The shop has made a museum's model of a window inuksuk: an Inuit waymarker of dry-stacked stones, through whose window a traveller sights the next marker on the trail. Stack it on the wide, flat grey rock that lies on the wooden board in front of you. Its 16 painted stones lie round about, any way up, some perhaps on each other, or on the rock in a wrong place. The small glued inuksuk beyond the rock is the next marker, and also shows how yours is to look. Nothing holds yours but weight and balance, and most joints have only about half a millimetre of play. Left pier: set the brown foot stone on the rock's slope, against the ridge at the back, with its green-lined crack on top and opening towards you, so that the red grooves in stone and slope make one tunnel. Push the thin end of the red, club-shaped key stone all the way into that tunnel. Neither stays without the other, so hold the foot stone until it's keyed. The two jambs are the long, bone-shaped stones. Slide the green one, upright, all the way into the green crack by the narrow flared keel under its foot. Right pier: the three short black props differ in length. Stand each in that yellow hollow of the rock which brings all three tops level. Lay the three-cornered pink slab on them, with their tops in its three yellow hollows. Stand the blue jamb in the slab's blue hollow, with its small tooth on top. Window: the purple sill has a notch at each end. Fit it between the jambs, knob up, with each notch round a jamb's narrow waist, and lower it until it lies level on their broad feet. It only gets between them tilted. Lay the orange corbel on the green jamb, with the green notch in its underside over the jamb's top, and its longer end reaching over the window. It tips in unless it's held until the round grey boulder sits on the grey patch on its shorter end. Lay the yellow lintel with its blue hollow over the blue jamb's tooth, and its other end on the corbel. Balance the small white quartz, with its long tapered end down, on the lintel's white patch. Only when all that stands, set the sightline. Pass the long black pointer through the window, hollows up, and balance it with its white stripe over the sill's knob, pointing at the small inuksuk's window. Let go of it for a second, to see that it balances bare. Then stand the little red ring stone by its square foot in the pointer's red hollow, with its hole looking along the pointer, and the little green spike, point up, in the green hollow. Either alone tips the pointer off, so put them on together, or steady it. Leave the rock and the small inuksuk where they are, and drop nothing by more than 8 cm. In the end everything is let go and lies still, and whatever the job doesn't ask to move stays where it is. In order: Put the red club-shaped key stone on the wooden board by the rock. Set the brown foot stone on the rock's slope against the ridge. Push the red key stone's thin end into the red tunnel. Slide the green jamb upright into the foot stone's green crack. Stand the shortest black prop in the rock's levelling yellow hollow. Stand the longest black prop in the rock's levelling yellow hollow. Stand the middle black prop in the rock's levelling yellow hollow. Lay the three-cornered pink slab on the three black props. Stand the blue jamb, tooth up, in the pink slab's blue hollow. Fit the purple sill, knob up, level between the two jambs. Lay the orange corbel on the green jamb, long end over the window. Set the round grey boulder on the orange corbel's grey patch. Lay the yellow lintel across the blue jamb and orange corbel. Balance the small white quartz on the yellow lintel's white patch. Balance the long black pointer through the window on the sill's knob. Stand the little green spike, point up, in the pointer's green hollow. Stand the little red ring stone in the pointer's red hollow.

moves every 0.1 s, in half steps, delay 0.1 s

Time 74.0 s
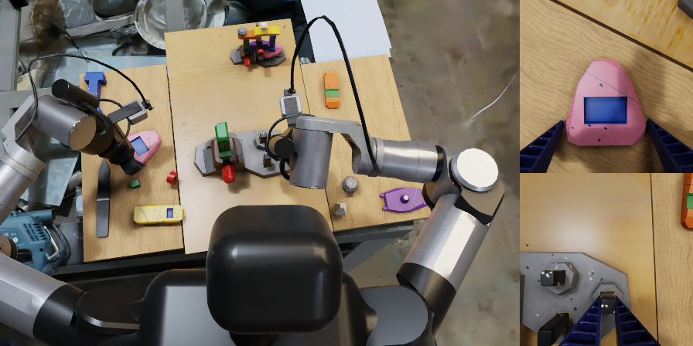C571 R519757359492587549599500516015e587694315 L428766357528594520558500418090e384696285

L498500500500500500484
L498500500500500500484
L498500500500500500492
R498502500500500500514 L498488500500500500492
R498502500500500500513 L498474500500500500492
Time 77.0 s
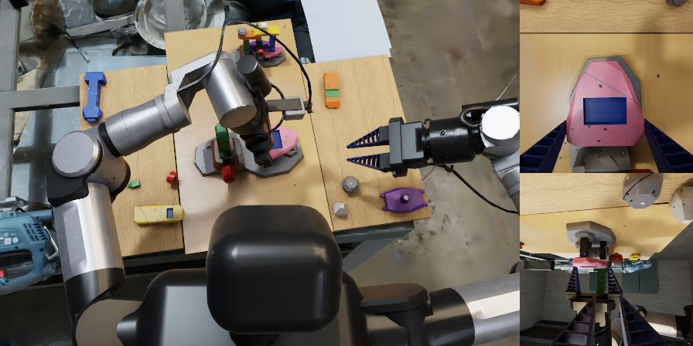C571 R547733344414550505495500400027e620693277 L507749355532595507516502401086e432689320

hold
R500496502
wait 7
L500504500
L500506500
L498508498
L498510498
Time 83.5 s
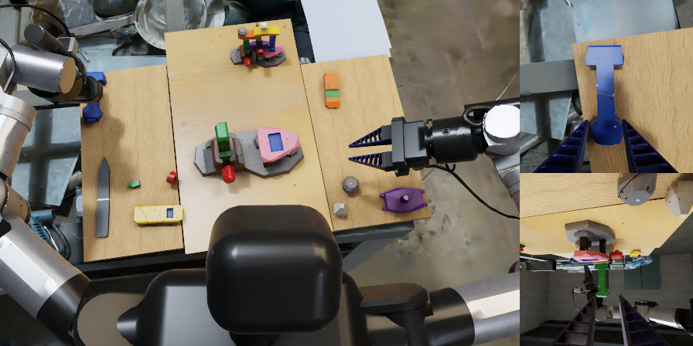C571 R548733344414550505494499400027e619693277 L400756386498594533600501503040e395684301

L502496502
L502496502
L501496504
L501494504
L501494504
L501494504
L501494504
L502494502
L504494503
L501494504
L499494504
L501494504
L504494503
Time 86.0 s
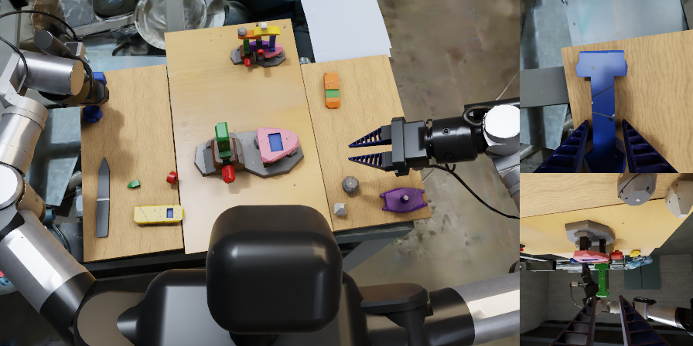C571 R548733344414550505494499400027e619693277 L400765390498594533600501503040e399689304

L501500504502500500492
L500498502500500500484
L498498502500500500484
L500498502500500500484
L502498500500500500486
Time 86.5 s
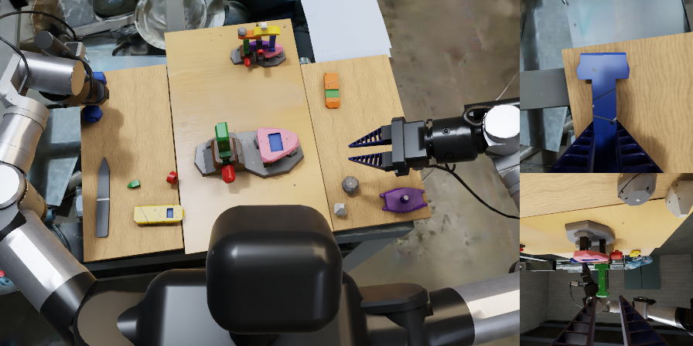C571 R548733344414550505494499400027e619693277 L400766390498594534600501503022e400690304

L502498500500500500492
L502498500500500500492
L502498500500500500492
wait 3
R483496494499500504500 L500484500
R464494485501500506500 L500472500
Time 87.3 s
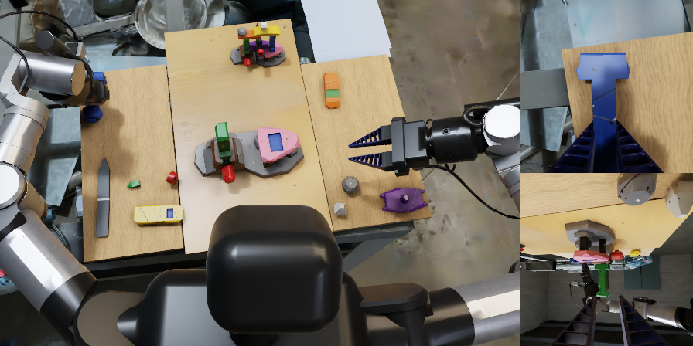C571 R546732344413549505494499400027e620693276 L400766389498595533600501503022e399689304

R441492474501500510500 L520454489499490490490
R424488467500500512500 L544446474499482480490
R403484458500498516500 L573442454494472467490
R385480452502498518500 L592444436490464458490
R378478447501498520500 L597448428483464459490
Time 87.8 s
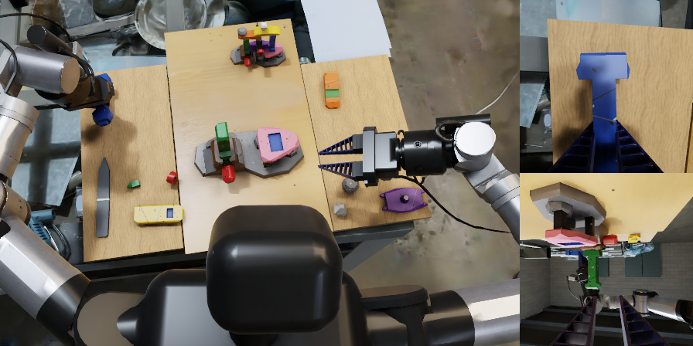C571 R528729338408540506493500400027e620695274 L412755381511595529596482522022e394684299

R380478445501498520500 L597452425481464459490
R386482448500498518510 L601450427479464459490
R390482451500498518510 L597450427477464461490e476500466
R410484461502498514506e479548521 L599450427473466462490e480502471
R431490470501498510500 L599450425471466464490
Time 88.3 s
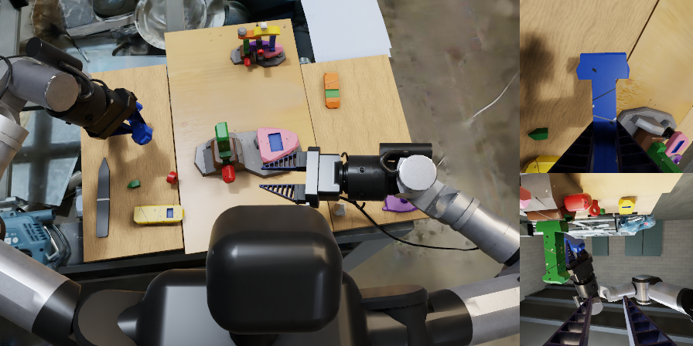C571 R497724325403523507493500400037e617705277 L442741358542590516566459563022e387680289

R452496485499498506500 L599450429468466465490
R463502491 L599450427466468465490
R480502497 L597452427464468467490
R492500497 L597452425462470469490
L595452426459474472490e493506489
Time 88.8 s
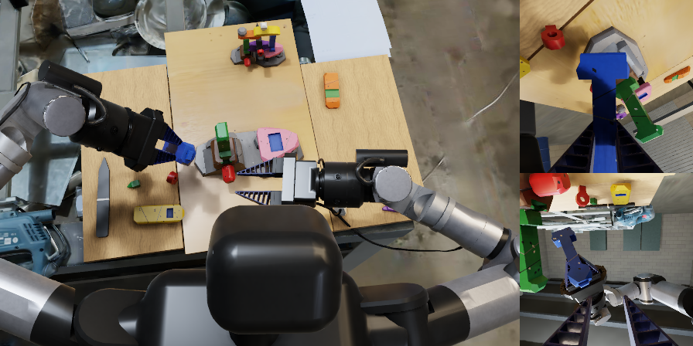C571 R489723324402521506494500400037e614710281 L466729340563577505532469590022e384678284

L592454430459476472490e495510493
L576462446469482478490
L554472457476486485490
L540478473483490490490
L529484480487494492490
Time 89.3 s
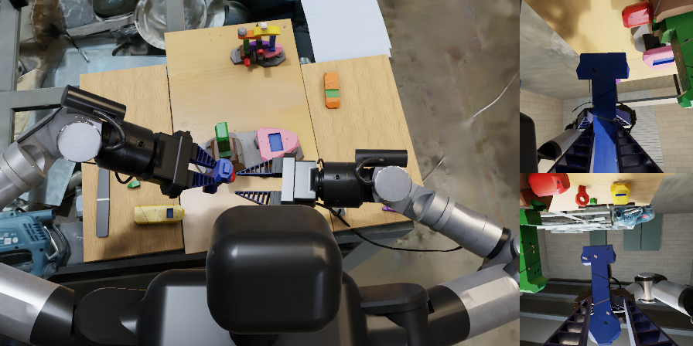C571 R489723324402521506494500400037e614710281 L485720325577563495510495599022e383679282

L517488492495496495490
L506494501
L501496504
L499496504
L499496504
L499496504
L499496504
L501496506
L501496504
L499498504
L502498502
L502498502
hold
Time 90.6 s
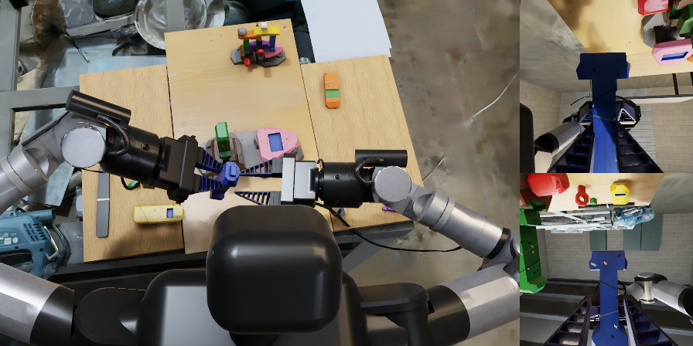C571 R489723323402520506494500400037e614710282 L488719323579561494508499600022e383679282

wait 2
R482504500
R464510499500500498500
R460510499
R462508499
R473506502
R484504502
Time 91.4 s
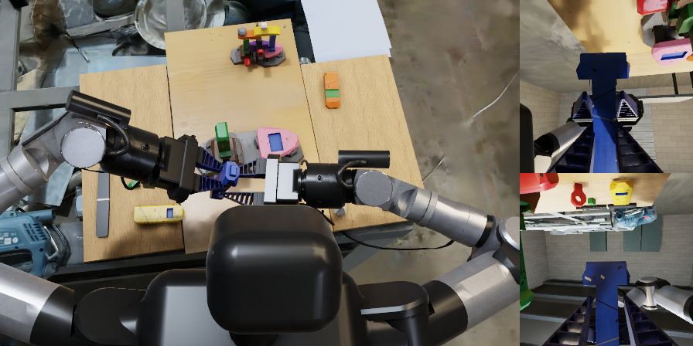C571 R480725323402521506494500400037e610710288 L488719323579561495508499600022e383678282

R494504503500500500492
R498502502500500500492
R500502502500500500484
R502502500500500500484
R502502500500500500485
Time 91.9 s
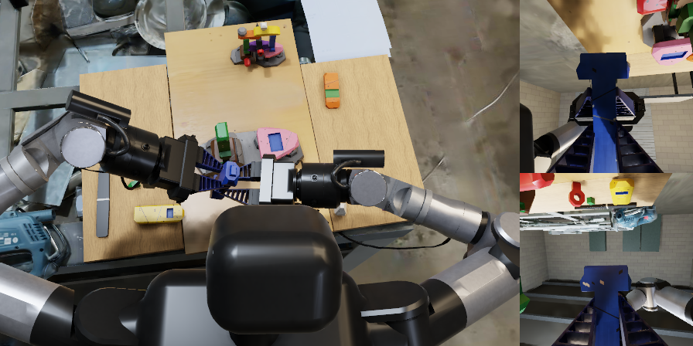C571 R479726324402521506494500400023e609711290 L488719323579561495508499600022e383678282

R500500500500500500486
R500500500500500500492
R500500500500500500492
R500500500500500500492
hold
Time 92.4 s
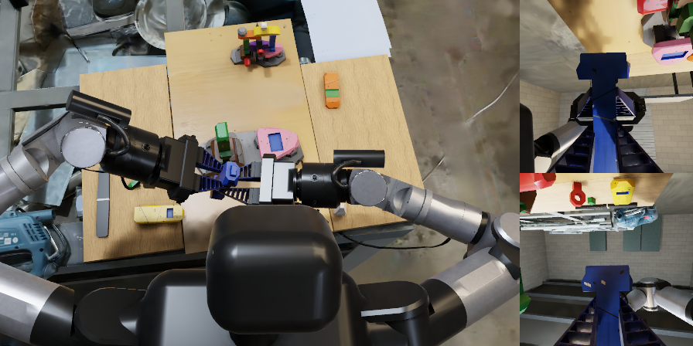C571 R479726324402521506494500400022e609711290 L488719323579561495508499600022e383679282

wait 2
L500500502500500500515
L500500502500500500515
R500500498 L498500500500500500511
R502500500
hold
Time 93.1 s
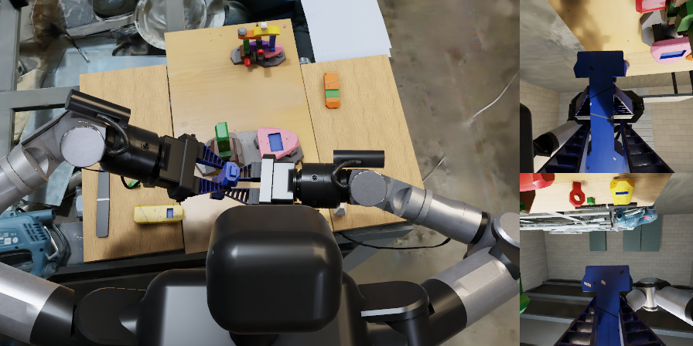C571 R479726324402521506494500400022e609711289 L488718324579561495507499600036e383678282

L498504498
L498504498
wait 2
L486492498
L472480500
L465476505
L465476505
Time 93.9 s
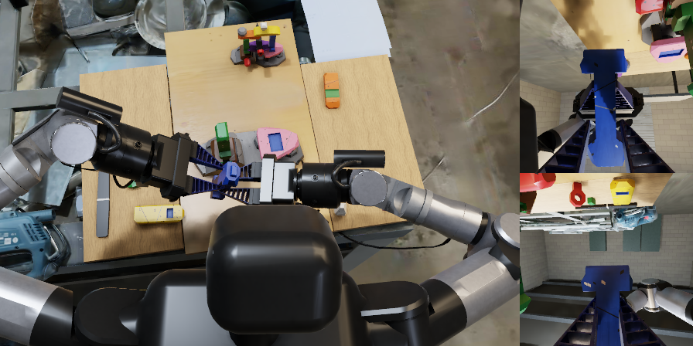C571 R479726324402521506494500400022e609711289 L485715323579561494508499600036e382676279

R510504514501498496490 L451488507498492498500
R523506525499496492490 L436500509501486494500
R538508548502492488490 L411520514499476492500
R548512559502488484490 L397534516500468488500
R563514583502488482490 L395544514498468488500
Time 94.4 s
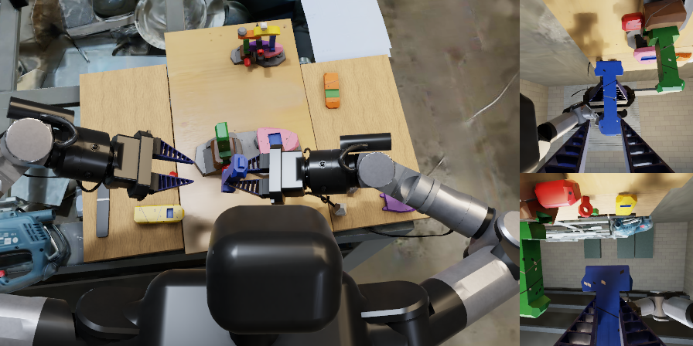C571 R485728329404528500500500400022e608709292 L468714326583556506496496600036e379668265

R574516595503484478490 L400544510495470489500
R573518597503486478490 L420534509495474491500
R568516590501486480490 L440522508499480492500
R553520568500490484490 L459510506501488492500
R539520556502494488490 L467508506501492494500
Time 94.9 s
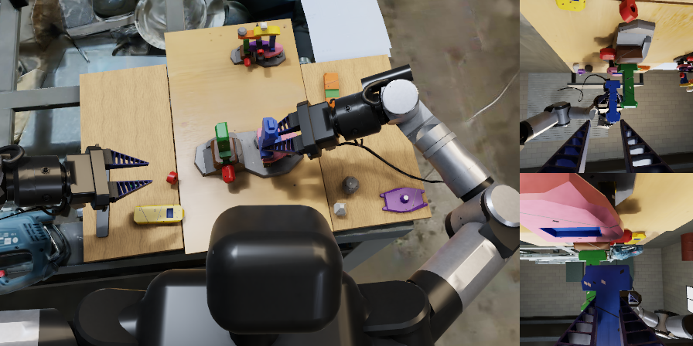C571 R503733350412545487515500401022e600705303 L448722328584548523474499596036e380663253

R520528529499496494490 L483504504
R508528517499498496490 L496500501
R503520505
R500506502
hold
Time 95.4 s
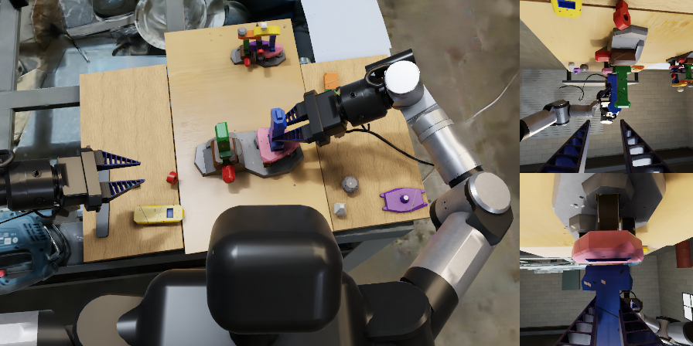C571 R507738356415549484518499402022e595704308 L444723329585547526471500596036e379665251

hold
R498504498
R498506498500502498490
R498508498
R500510498
R500510498
R500508500
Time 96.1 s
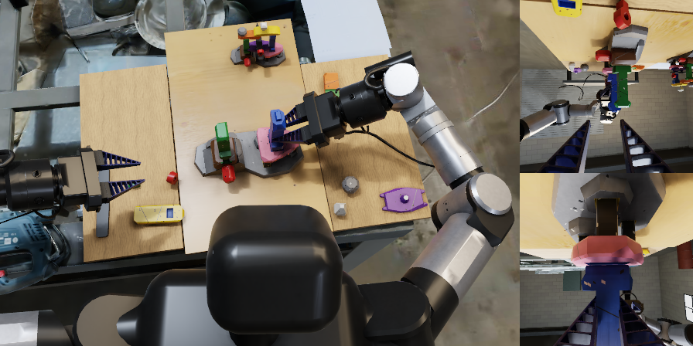C571 R507739356415550485517499401022e595705307 L445723329585547526471500596036e379665251

R500508500
R498508500
R498510498
R500510500
R500506500
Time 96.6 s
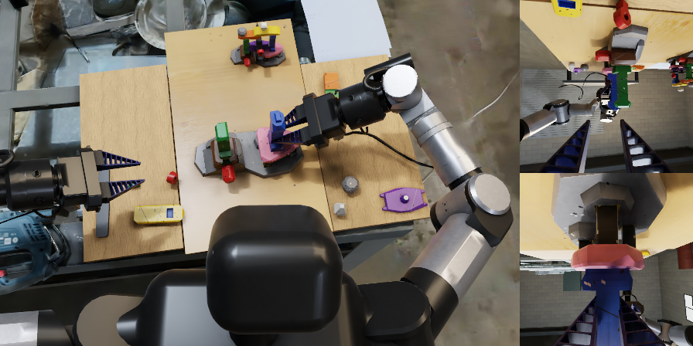C571 R507741356415550485517499401022e595705307 L444723329585547526471500596036e379665251

hold
hold
hold
R500502498500500500514
R500502498500500500512
R500502500500500500508
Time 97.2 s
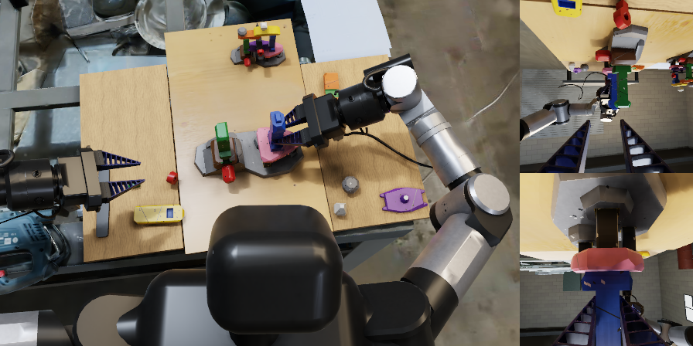C571 R507741356415550485517499401029e595705307 L444723329585547526471500596036e379665251

hold
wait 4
R518490502
R534480505
R541474512
R539474509
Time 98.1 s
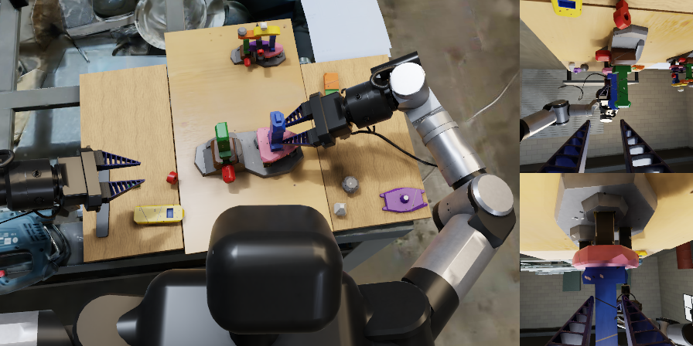C571 R512739356415550484517499402033e596704306 L444723329585546526471500596036e379665251

R557484496
R573492484
R598512465501500492500
R612520451502500484500
R619526444503502462540
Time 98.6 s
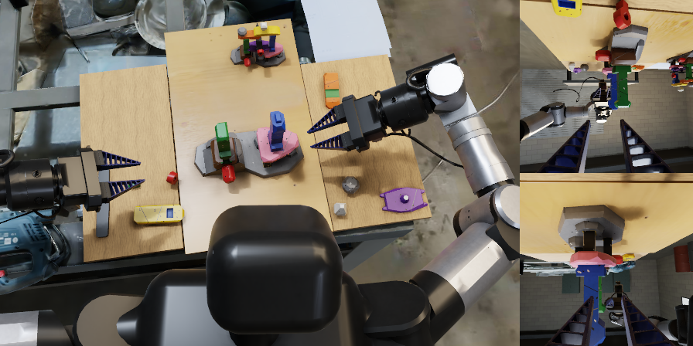C571 R534739350418555485517499401033e606697298 L444723329585546526471500596036e379665251

R619530440506502442540
R617528439510502429528
R617530439511502421509e534420432
R613524441513500421500e520430440
R609522440513500421500
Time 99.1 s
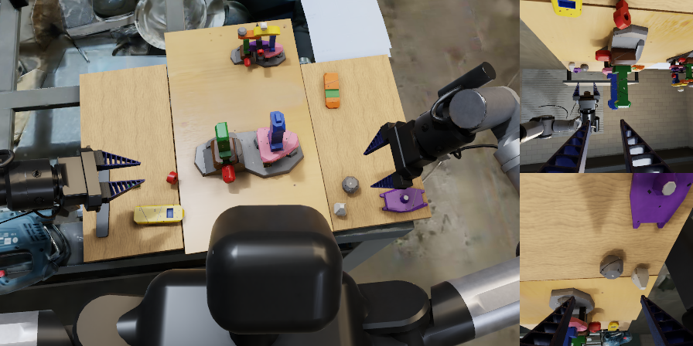C571 R564747337463593493512498401075e617681283 L444723329585546526471500596036e379665251

R588524449509500437500
R564522460507498452500
R542526475504500472500
R518528486502500486500
R509518491499500494500
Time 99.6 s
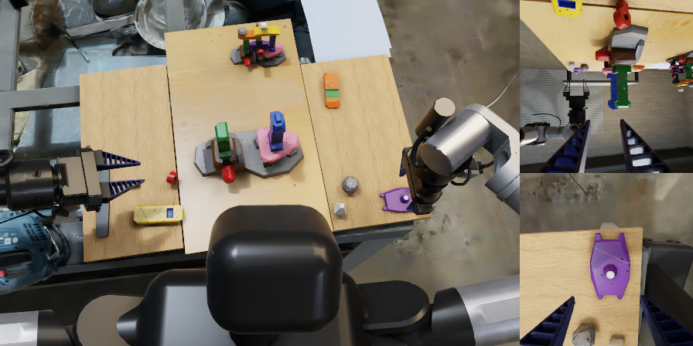C571 R584754328508600501510500400075e619672275 L444723329585546526471500596036e379665251

R499506494
hold
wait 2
R502522498
R502542500
R502548498
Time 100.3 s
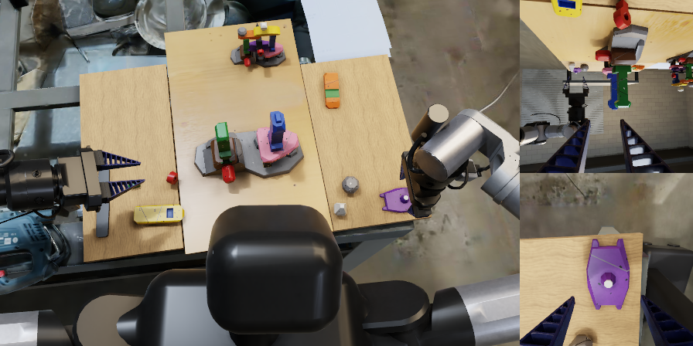C571 R584758328509600501511500401075e619674276 L444723329585546526471500596036e379665251

R504544499
R504532499
R502520498
R500508500502502500492
R500504500500502500492
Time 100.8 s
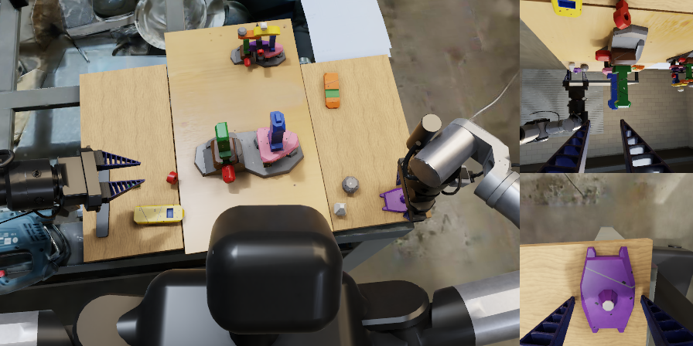C571 R584766328508600501511500401073e619677277 L444723329585546526471500596036e379665251

R502500498500500500484
R502500500500500500484
R500500498500500500484
R500500500500500500484
R500500500500500500492
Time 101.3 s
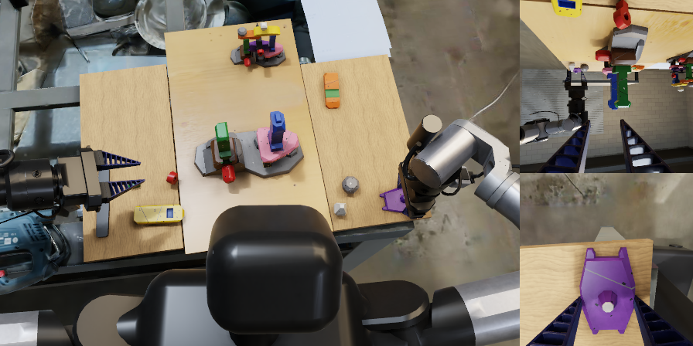C571 R585766328508600501510500401058e619677277 L444723329585546526471500596036e379665251

R500500500500500500492
R500500500500500500492
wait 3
R500488500
R500474500
R487450506502500502490
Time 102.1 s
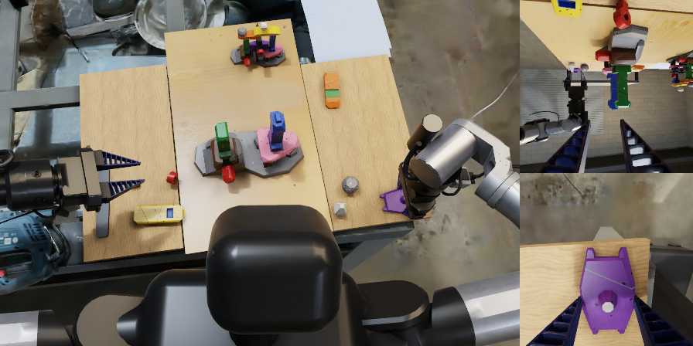C571 R585765327508600500510499401058e619676277 L444723329585546526471500596036e379665251

R472436510501498506490
R451418519501498510490
R436406526500498514490
R421402532502498518490
R417402531499498520490
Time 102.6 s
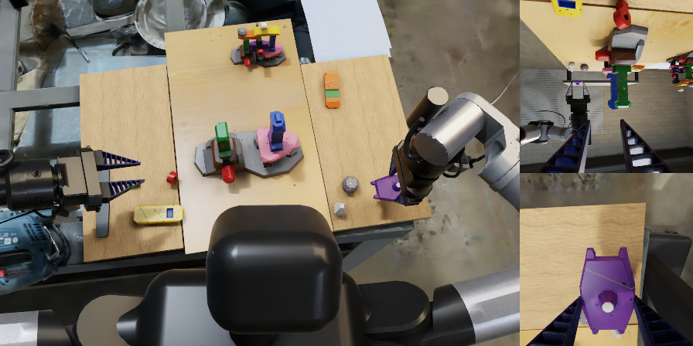C571 R571743331498600498511498401058e616675283 L444723329585546526471500596036e379665251

R413406532499498520490
R411410534499500520490
R407414532499498522490
R403418531499498524490
R399424532499498524490e451476550
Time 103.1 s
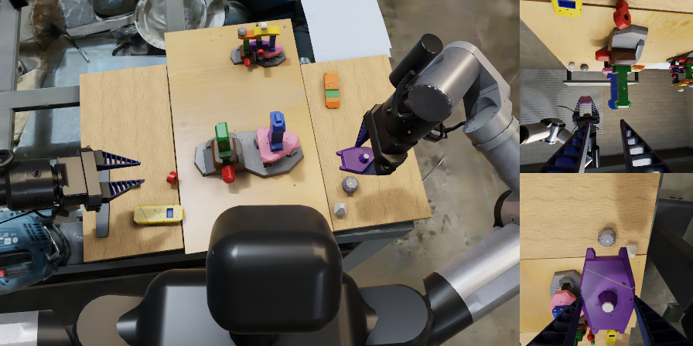C571 R547721338478597495513497401058e606676298 L444723329585546526471500596036e379665251

R396430534499498524490e449470546
R394440534499498524490
R388446533498498526490
R384458535496498528490
R382466536496500528490
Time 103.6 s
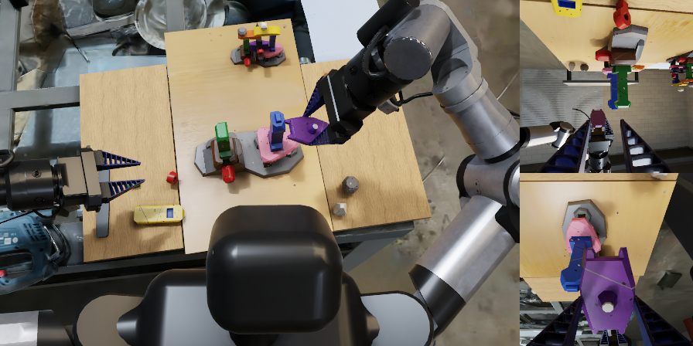C571 R518706347456590491516499401058e592673310 L444723329585546526471500596036e379665251

R388482533496500526490
R395494532498498526490
R426516524500498518490e469518518
R455534516498500512490e487522508
R481538507
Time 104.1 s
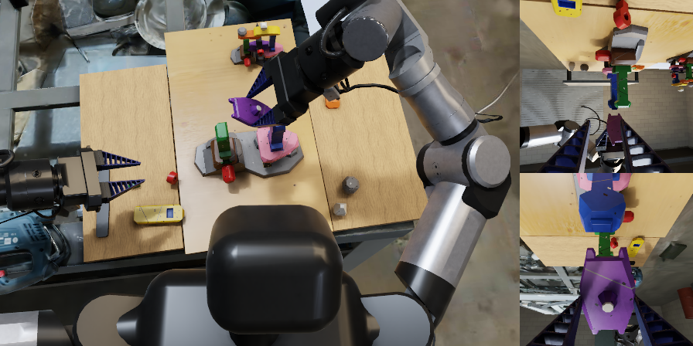C571 R495706353441580490518500402058e581677317 L444723329585546526471500596036e379665251

R496534501
R500516500
R502506500
hold
hold
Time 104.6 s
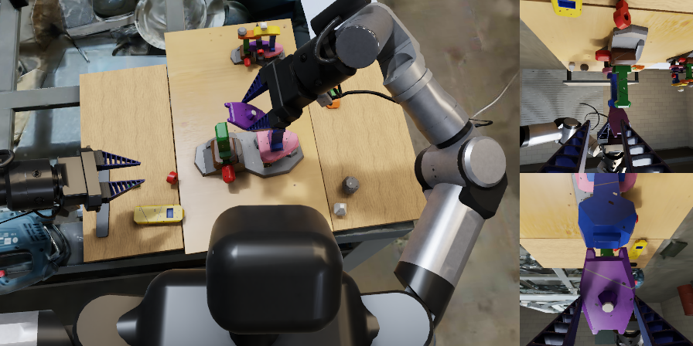C571 R494711354440579489518500402058e582681318 L444723329585546526471500596036e379665251

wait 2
R502512502
R502526502
R504534501
R504534499
R504532499
R504532499
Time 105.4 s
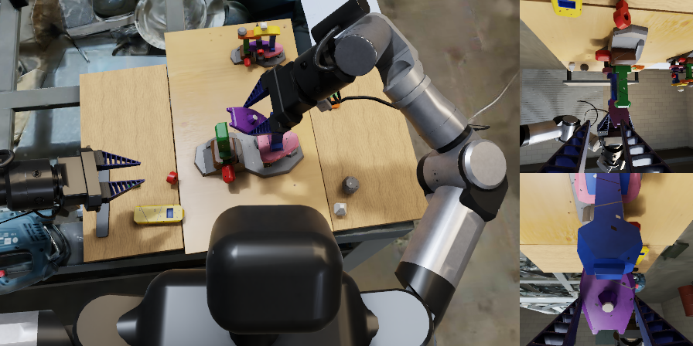C571 R495718354439579489518500402058e583684317 L444723329585546526471500596036e379665251

R504532501
R502532500
R502530500
R500530498500500498490
R500530498
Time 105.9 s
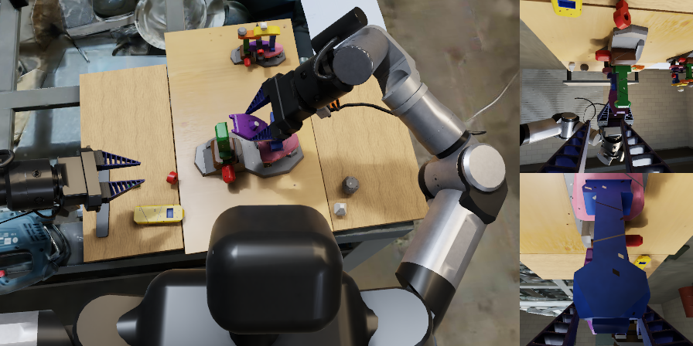C571 R495726354440579489518500402058e585688316 L444723329585546526471500596036e379665251

R500530498
R500518498
R498506498
hold
hold
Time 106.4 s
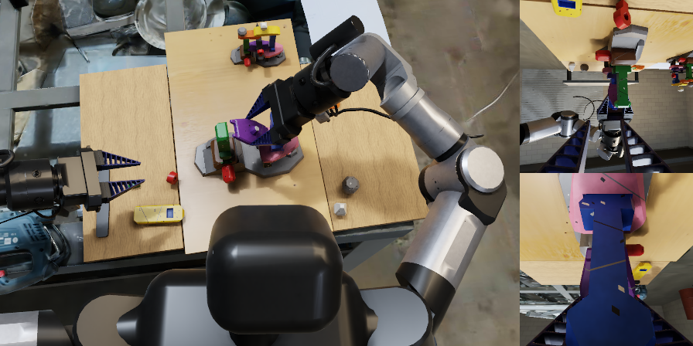C571 R496730354440579489518500402058e585689317 L444723329585546526471500596036e379665251

R500508500502500488490
R502514500503500478490
R500508498503498480490
R500506500502500484490
R500506500504500486490
R500504500504500486490
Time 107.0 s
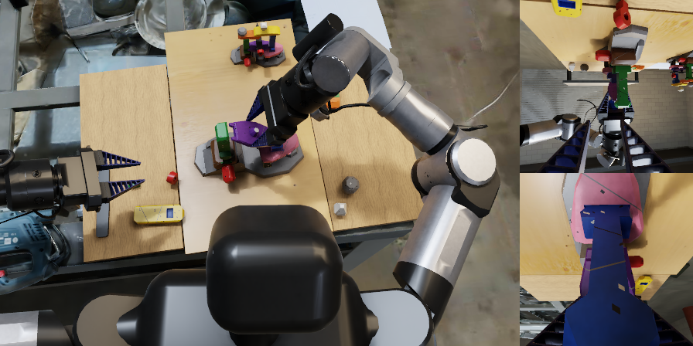C571 R496733354453588491517500402058e580685318 L444723329585546526471500596036e379665251

R498504500502500482490
R496504499503500480490
R494508499505500478490
R496512499506500475490
R498510500503498476490
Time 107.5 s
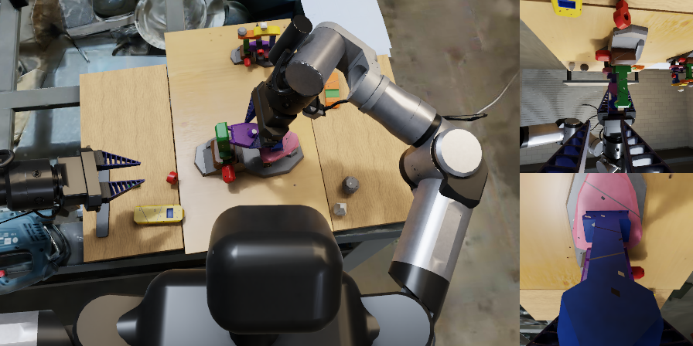C571 R495735354469595495517500401058e573681321 L444723329585546526471500596036e379665251

R500508500503498478490
R502508502505500478490
R500508500505500480490
R500506500503502480490
R500506502503502480490
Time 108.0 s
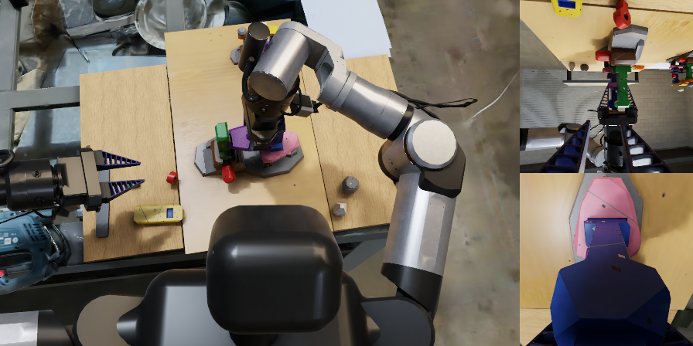C571 R495738354488599498518500402058e562677322 L444723329585546526471500596036e379665251

R500506502505500480490
R502506500505500480490
R502510500502500482490
R502512502502500482490e458478494
R502514502502500488490e476480495
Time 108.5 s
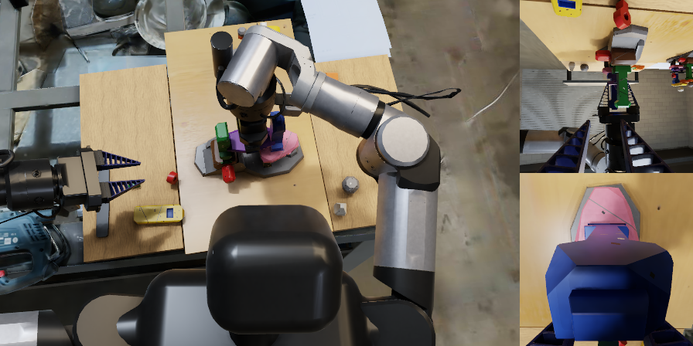C571 R496741354505600500518499402058e553675322 L444723329585546526471500596036e379665251

R502512502
R502514500
R500516500
R500510500
hold
